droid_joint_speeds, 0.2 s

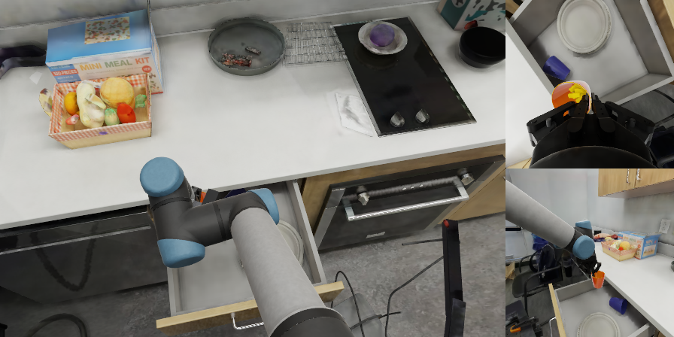R joints -191 -79 117 -134 -95 128, 528 17 18, 9 -10 -99, -65 74 -14, 5. Camera 129 55 891, 45 -24 -86, -47 -88 0

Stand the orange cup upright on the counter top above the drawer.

[0.15, -0.08, -0.52, 0.64, -0.04, 0.53, 1.00]
